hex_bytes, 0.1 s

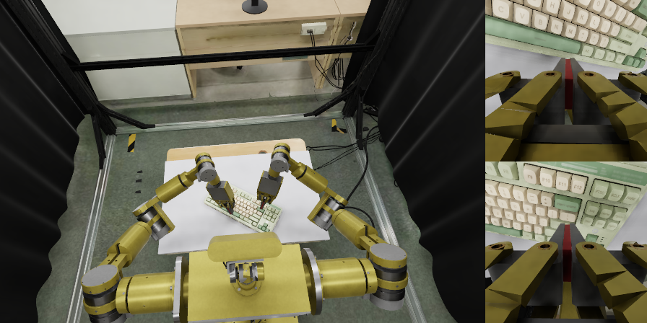R 64 1211 484, -19 94 -27, 94 10 -32, 0. L -83 1229 467, 26 93 -24, 93 -31 -19, 0. Camera 1312, -2 86 51, 100 2 0

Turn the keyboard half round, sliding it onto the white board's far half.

9188217C172986D8B0FFF7858AD8718888208D8FFF
